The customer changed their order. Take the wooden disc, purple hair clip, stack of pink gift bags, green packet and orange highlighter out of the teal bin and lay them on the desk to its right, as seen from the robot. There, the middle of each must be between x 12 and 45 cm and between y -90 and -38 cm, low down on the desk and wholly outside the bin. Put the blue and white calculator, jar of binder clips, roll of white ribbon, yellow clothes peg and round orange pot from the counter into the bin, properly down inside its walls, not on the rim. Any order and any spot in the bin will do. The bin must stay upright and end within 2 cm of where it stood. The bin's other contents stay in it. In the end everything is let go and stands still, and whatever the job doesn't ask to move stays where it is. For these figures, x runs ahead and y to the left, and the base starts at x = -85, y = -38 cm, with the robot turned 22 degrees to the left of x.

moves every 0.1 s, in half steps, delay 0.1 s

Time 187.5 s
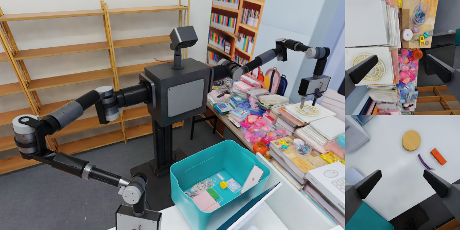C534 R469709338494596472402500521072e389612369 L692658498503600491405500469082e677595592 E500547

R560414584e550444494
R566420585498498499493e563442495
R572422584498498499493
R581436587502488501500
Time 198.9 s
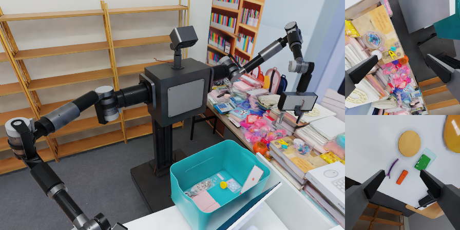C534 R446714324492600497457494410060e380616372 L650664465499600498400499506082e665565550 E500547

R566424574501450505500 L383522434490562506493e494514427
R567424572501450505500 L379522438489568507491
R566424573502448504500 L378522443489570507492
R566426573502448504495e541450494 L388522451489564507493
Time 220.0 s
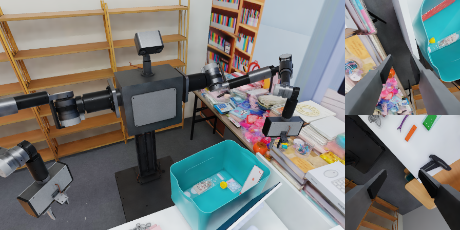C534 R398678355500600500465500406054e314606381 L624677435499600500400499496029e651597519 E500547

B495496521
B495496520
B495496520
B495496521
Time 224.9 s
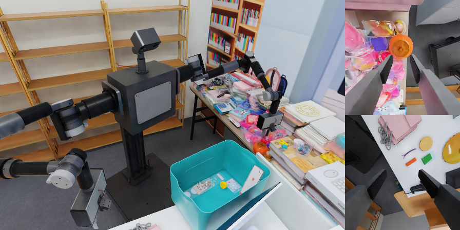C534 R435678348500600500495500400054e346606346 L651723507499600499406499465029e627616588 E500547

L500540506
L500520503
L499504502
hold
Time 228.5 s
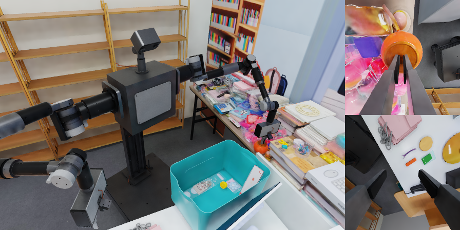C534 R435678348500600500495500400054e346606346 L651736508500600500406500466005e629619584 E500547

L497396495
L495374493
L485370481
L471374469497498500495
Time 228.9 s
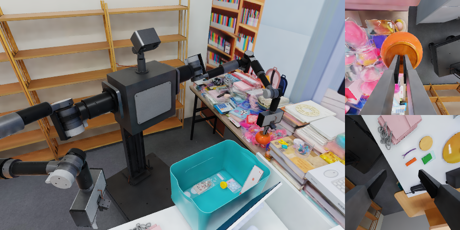C534 R434678348500600500495500400054e346606346 L649713508500600501406500465005e627614589 E500547

L450390451498496499495
L433404434497494497495
L425410431498496499495
L426410433500496500495
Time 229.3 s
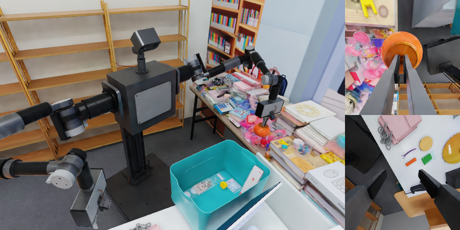C534 R435678348500600500495500400054e346606346 L637690497499600500408499461005e626604584 E500547

L425412431498496499495
L426414430500496497495
L420426422
L416440413500498500495
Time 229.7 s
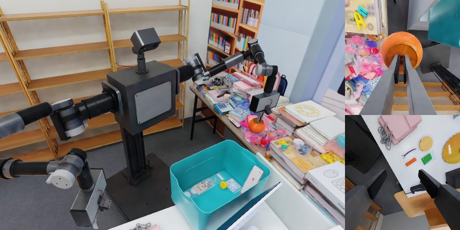C534 R435678348500600500495500400054e346606346 L619672483499600500409499458005e624590570 E500547

L417462406500496500495
L416478399
L415490396500498497495
L417498395
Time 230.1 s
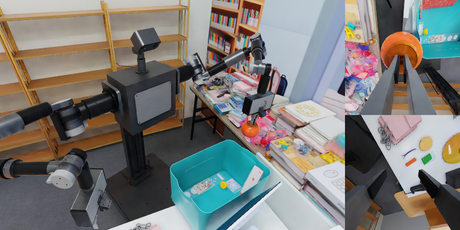C534 R435678348500600500496500400054e347606345 L602664462500600500411499455005e618578548 E500547

L415500394501500498495
L414502395
L415500396500498500495
L414500395501496498495e423486387
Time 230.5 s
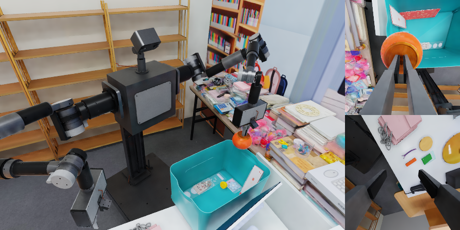C534 R435678348500600500496500400054e347606345 L584663439500600500411500454005e607573523 E500547

L415500396e416494389
L415502396500498500495
L415508394
L415516396500498500495
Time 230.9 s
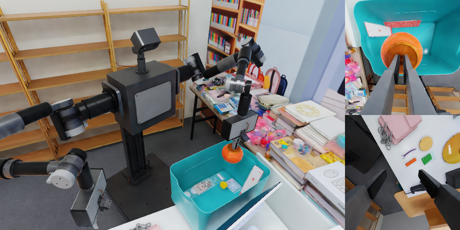C534 R435678348500600500496500400054e347606346 L566663416500600500413500451005e591574500 E500547

L428552410
L438586425500498500495
L460616457
L483632483
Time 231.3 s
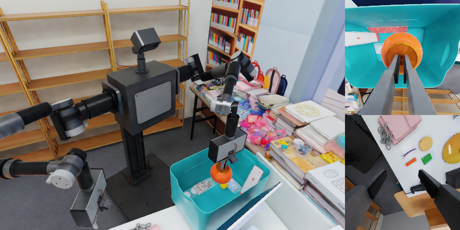C534 R435678348500600500495500400054e346606346 L552676398500600499413499450005e577584482 E500547

L494638498
L499638504
L499636504
L500636503
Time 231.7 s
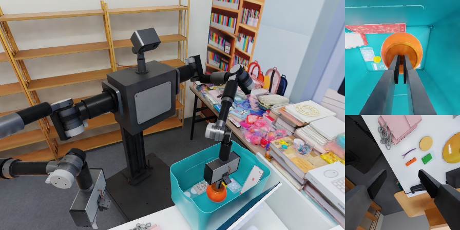C534 R434678348500600500495500400054e346606346 L551705396500600499413499450005e576598475 E500547

L499616504
L498596506
L499566504
L500544503e505542497
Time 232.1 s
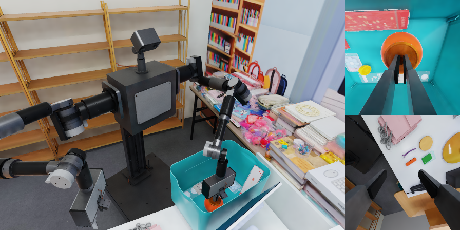C534 R434678348500600500495500400054e346606346 L550727396500600500413500450005e575611471 E500547

L500526500e508534499
L496516502
L499508502500500500518
L500502500500500500518
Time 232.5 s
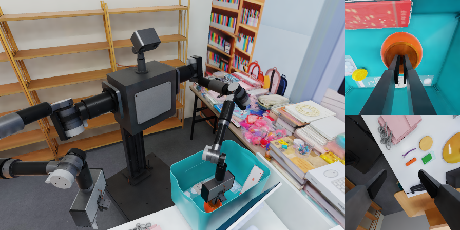C534 R434678348500600500495500400054e346606346 L550732396500600500413500450009e575616471 E500547

L500502500500500500509
hold
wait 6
L500482500
L500464500
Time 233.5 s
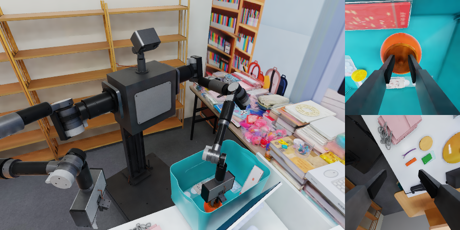C534 R434678348500600500495500400054e346606346 L550732396500600500413500450022e576615471 E500547

L501438498
L501418498
L500400497
L498388499e513446519
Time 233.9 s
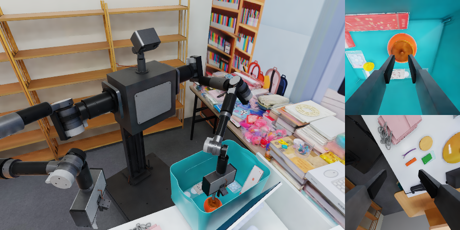C534 R434678348500600500495500400054e346606346 L550718396500600500413500450022e577607473 E500547

L502376501e513442525
L499370504
L527380521
L555394537
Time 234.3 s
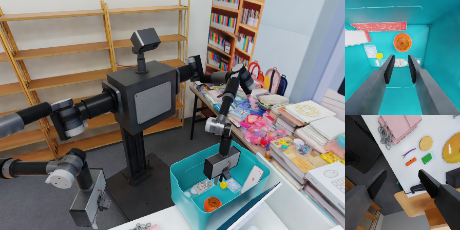C534 R434678348500600500495500400054e346606346 L551692398500600500413500450022e580595479 E500547

L583428554498498499514
L599458566500500500514
L607480572500500500512
L611492570499498502510
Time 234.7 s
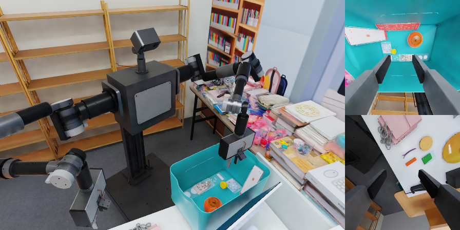C534 R434678348500600500495500400054e346606346 L569679411500600500413500450040e594585494 E500547

L610498572499500502512
L610500572500500500509
L608500573500500500511
L611500573499498502509
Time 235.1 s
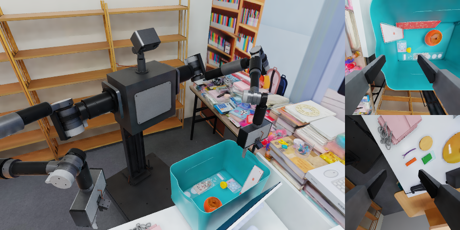C534 R434678348500600500495500400054e346606346 L592679427500600500413500451058e609585511 E500547

L610500572500498500511
L608500571500500500509e537502580
L612502566499500502511e532506573
L616504562500498500509
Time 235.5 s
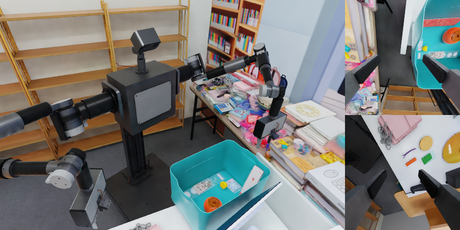C534 R434678348500600500495500400054e346606346 L616679442500600500412500452076e618587528 E500547

L620506549
L623510538
L624514531
L626514526
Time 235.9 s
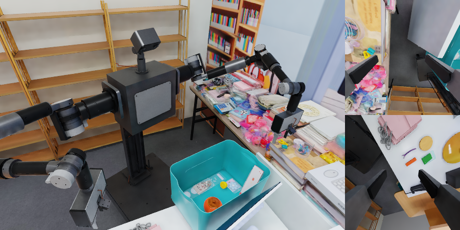C534 R434678348500600500495500400054e346606346 L642680452500600500412500452081e623592537 E500547

L628514521500500500500
L628514521
L613512519
L602510517
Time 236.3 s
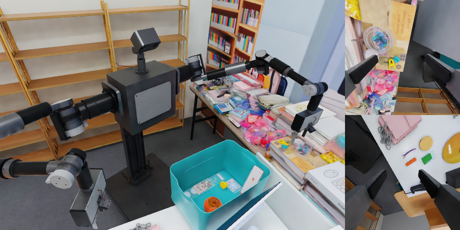C534 R435678348500600500495500400054e346606346 L669683458500600500412500452081e625599534 E500547

L567510511
L544506507
L521504503
L504502498
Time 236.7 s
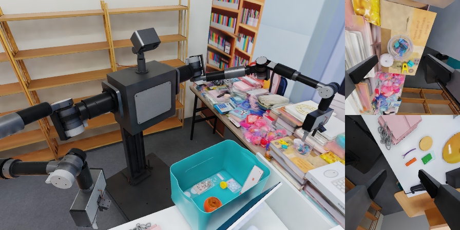C534 R435678348500600500495500400054e346606346 L683685461500600500413500451081e624605527 E500547

hold
hold
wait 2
L501518498500502500500
L501536498
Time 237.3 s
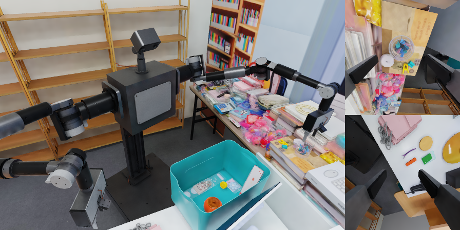C534 R435678348500600500495500400054e346606346 L683686460500600500412500452081e624606526 E500547

L501548498
L503554500
L502548501
L499540502
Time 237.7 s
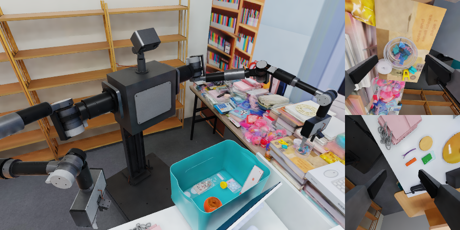C534 R435678348500600500495500400054e346606346 L683695460500600500412500452081e625610525 E500547

L500538500
L499538502
L499528502
L500518500
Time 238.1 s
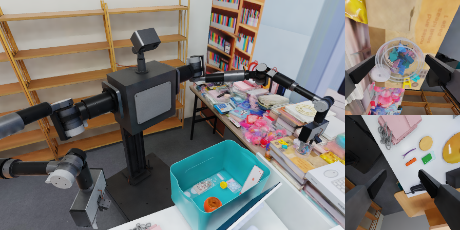C534 R435678348500600500495500400054e346606346 L683703460500600500412500453081e625614525 E500547

L500512500
L500510500
L500506500499502502460
L500502500500500500460
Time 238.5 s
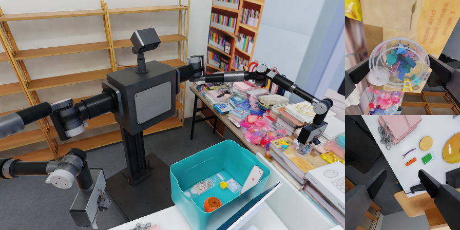C534 R435678348500600500495500400054e346606346 L683706460500600500412500453075e625615524 E500547

L500502500500500500460
L500500500500500500460
L500500500500500500460
hold
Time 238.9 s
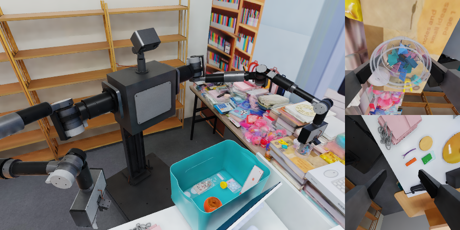C534 R435678348500600500495500400054e346606346 L683706460500600500412500453070e625615524 E500547

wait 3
L500484500
L500464500
L493442496
L483426493
L441426480
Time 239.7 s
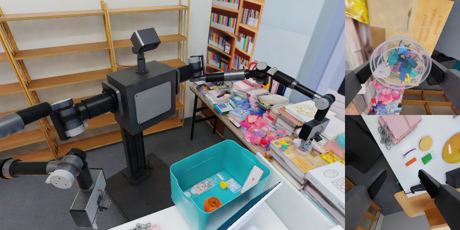C534 R435678348500600500495500400054e346606346 L682697459499600501412500453070e625610526 E500547

L403434468
L386444467
L381448463498500499490
L378454463
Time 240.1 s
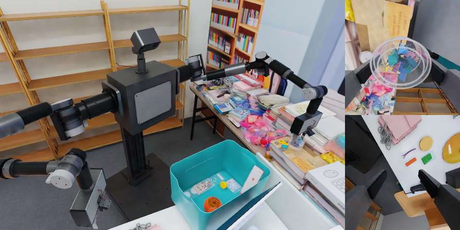C534 R435678348500600500495500400054e346606346 L661684453499600501412500452070e624598532 E500547

L377454464
L381458460
L379464456500500500490e467448471
L380472448e460452457
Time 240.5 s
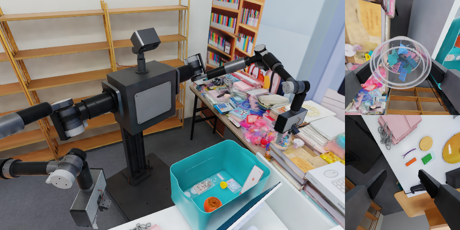C534 R435678348500600500495500400054e346606346 L635675445499600500413500451070e620588531 E500547

L380480446
L380490440
L381494436
L382496434500500500490
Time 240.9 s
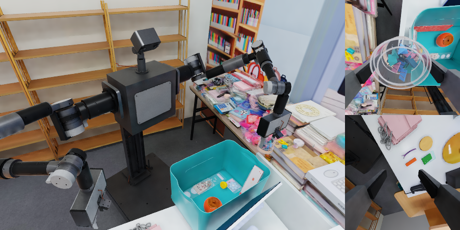C534 R435678348500600500495500400054e346606346 L609671432500600500413500451070e611581519 E500547

L382498434
L382504434
L381508436
L403552450501500498490
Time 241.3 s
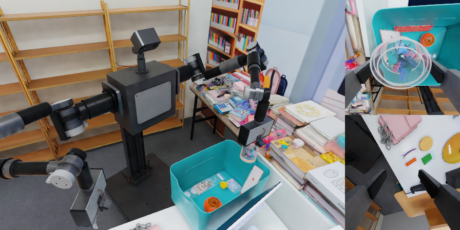C534 R435678348500600500495500400054e346606346 L584671418500600500413500450070e599579504 E500547

L429594462e458530436
L465620482
L493632499
L499638504
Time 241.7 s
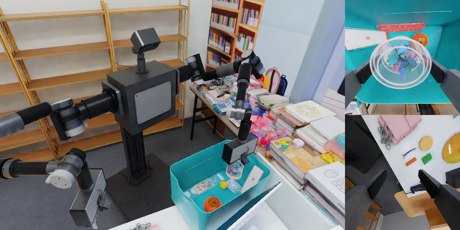C534 R434678348500600500495500400054e346606346 L571691410500600499413500450070e592586491 E500547

L498638506
L498638506
L499638507
L499616507
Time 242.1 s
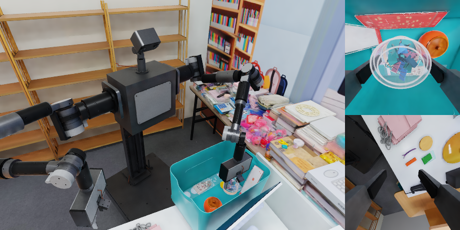C534 R434678348500600500495500400054e346606346 L571720411500600500413500450070e592600485 E500547

L498596506
L499566502
L500542503
L499524502
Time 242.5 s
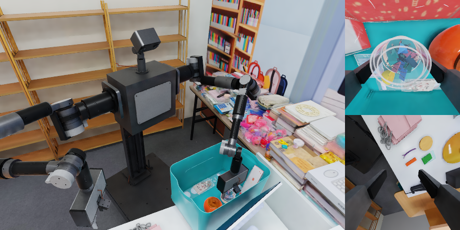C534 R434678348500600500495500400054e346606346 L572738411500600501413500450070e591611481 E500547

L499516502
L500508500500500500514
L500502500500500500513
L500500500500500500509
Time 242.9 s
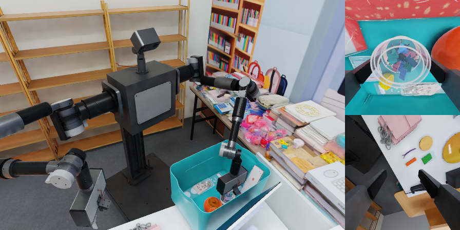C534 R434678348500600500495500400054e346606346 L571741411500600500413500450077e591613480 E500547

hold
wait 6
L500482500
L500464500
L498438499
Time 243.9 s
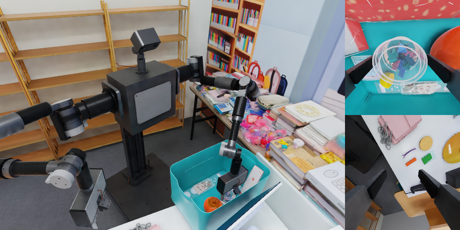C534 R434678348500600500495500400054e346606346 L572738411500600500413500450082e591611481 E500547

L501418498
L501400496
L501390496
L501376496
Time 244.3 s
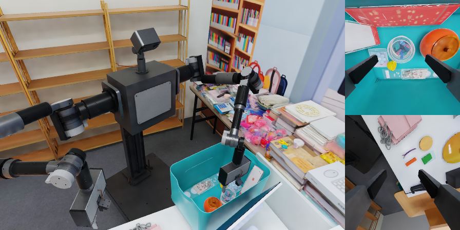C534 R434678348500600500495500400054e346606346 L571720411500600501413500450082e592600485 E500547

L503368497
L504368498
L507370501
L539394526498488499500
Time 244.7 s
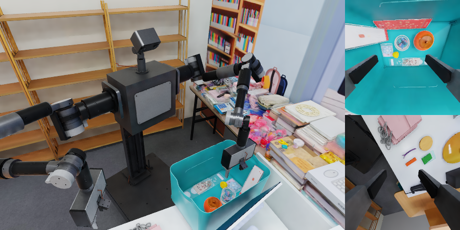C534 R434678348500600500495500400054e346606346 L572693412500600501413501450082e593586492 E500547

L570416551497474497500
L590456568497468497500
L600488577497466497500
L606498582500464497500
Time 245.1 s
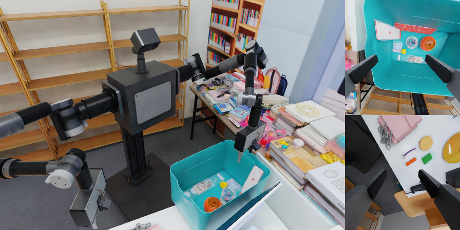C534 R434678348500600500495500400054e346606346 L586678423501600499424501435082e600576507 E500547

L606500582500464497500
L603502582498464499500
L603502582498464499500e530486582
L606506579497464497500e526490573
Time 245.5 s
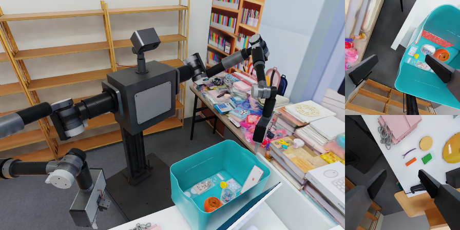C534 R434678348500600500495500400054e346606346 L609679441504600500445502417082e609574524 E500547

L609510576498464496500
L611518568500464497500
L612526560498464499500
L613532556498466499500
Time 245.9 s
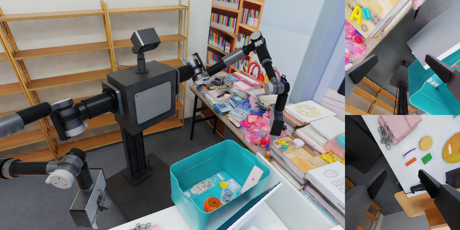C534 R434678348500600500495500400054e346606346 L632682456506600500469502405082e614574537 E500547

L614538555498466499500
L615538550500466497500
L615540550500466497500
L613540551498466499500
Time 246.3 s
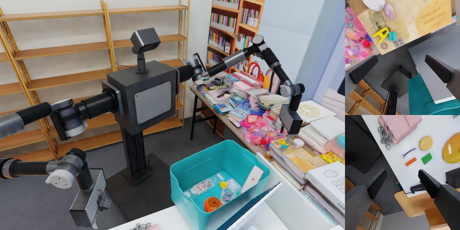C534 R434678348500600500495500400054e346606346 L657689468508600501494501400082e620581542 E500547

L614538552498466499500
L604536545500470497500
L592532541500472497500
L560526529500480500500
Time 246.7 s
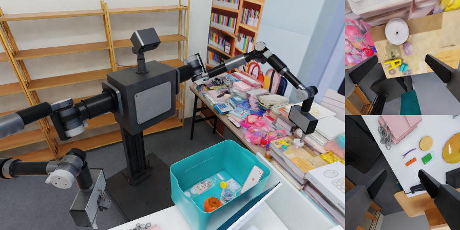C534 R434678348500600500495500400054e346606346 L680697478509600502519500402082e624589543 E500547

L538516517500488500500
L519508509
L503502503
hold
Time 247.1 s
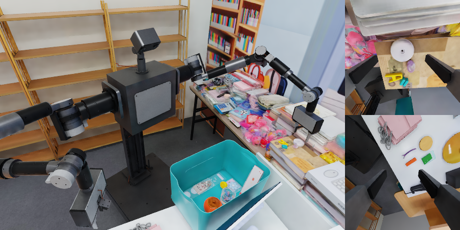C534 R434678348500600500495500400054e346606346 L688700481510600503527500404082e625594541 E500547

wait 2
L503516500
L504530498
L504540501
L504544501
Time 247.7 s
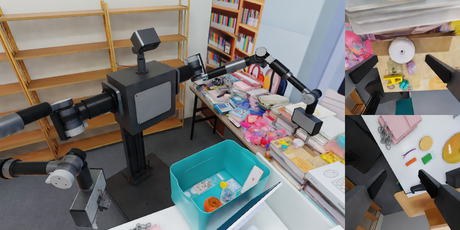C534 R434678348500600500495500400054e346606346 L688704481509600503527500404082e626596540 E500547

L503540503
L502532501
L502520501
L502512501
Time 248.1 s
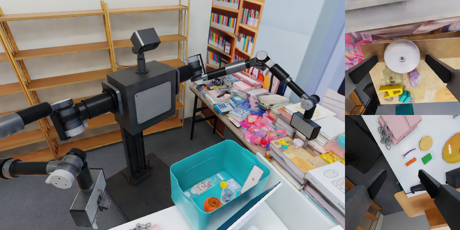C534 R434678348500600500495500400054e346606346 L689711482509600503527500404082e627600539 E500547

L500510500
L500510500
L500506500501502498460
L500502500501502498460
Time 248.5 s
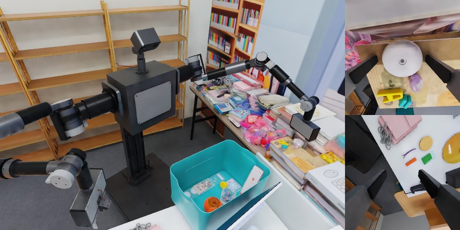C534 R434678348500600500495500400054e346606346 L689713482510599503527500404069e627601538 E500547

L500500500500500500460
L500500500500500500460
L501500498500500500460
hold
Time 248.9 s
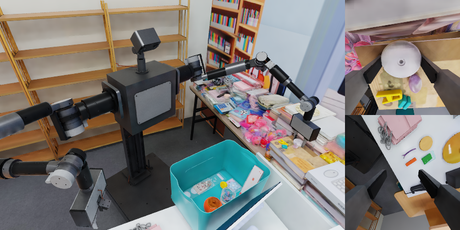C534 R434678348500600500495500400054e346606346 L689713481510599503526500403057e627601538 E500547

hold
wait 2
L499484502
L499466502
L494442495
